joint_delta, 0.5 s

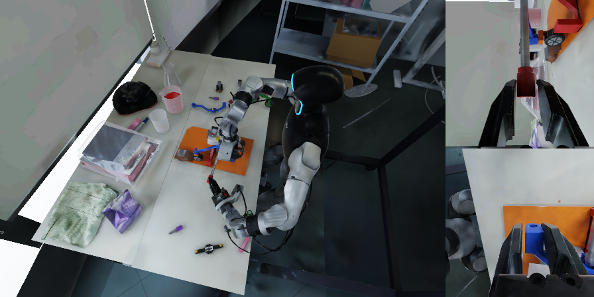R joints -111 -15 81 21 82 73 33, 243 77 101, -11 27 -96, 98 -11 -14, 18. L joints -32 76 -53 26 42 -48 50, 305 188 104, 62 -78 -2, -1 2 -100, 18. Camera 200 532 902, 9 -53 -85, -99 -16 0

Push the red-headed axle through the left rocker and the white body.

R500500501504498499500482 L511504505455479530472482
